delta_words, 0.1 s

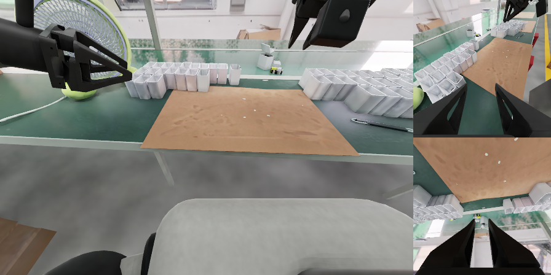R 190 54 328, 9 88 47, -96 -5 26, 25. L -163 88 272, 78 40 47, 49 6 -87, 55. Base. Camera 202, 0 71 70, 100 0 0

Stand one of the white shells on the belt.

R tipaway 0 close 1 L right 0 open 2 B510498506
